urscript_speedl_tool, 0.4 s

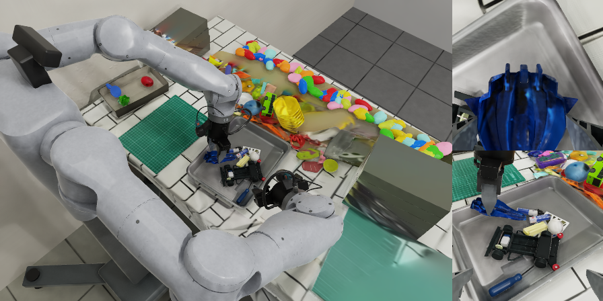R 117 862 488, -29 60 74, 93 1 37, 78. L -29 984 659, -8 95 -29, -43 23 87, 58. Camera 1050, 0 82 57, 100 0 0

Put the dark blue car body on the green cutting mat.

speedl(in_tool([0.000, 0.000, 0.000, 0.00, 0.00, 0.00]), a=5) # right
rq_move(0) # right
speedl(in_tool([0.093, 0.170, -0.094, -0.26, -0.42, -0.17]), a=5) # left
rq_move(197) # left
